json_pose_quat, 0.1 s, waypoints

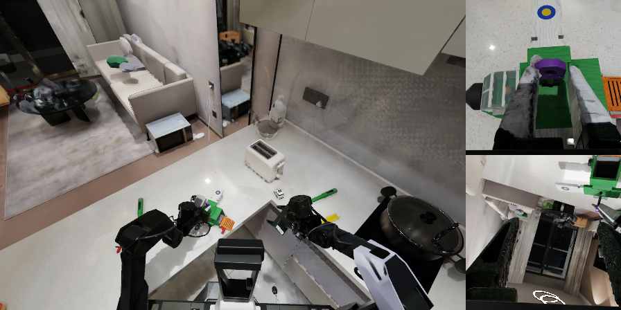R 328 -141 246, 59 45 -67, -73 65 -21, 65. L 419 153 127, 81 -32 -49, -40 -91 -8, 26. Camera -50 2 966, 70 3 -72, 4 -100 0
{"right": {"position": [0.328, -0.141, 0.246], "rotation": [0.398, -0.413, 0.815, 0.075], "gripper": 0.065}, "left": {"position": [0.419, 0.153, 0.127], "rotation": [0.073, 0.839, -0.198, 0.502], "gripper": 0.026}}

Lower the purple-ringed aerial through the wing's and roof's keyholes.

{"right": {"position": [0.329, -0.141, 0.245], "rotation": [0.397, -0.412, 0.816, 0.076]}, "left": {"position": [0.419, 0.153, 0.125], "rotation": [0.073, 0.839, -0.197, 0.502], "gripper": 0.013}}
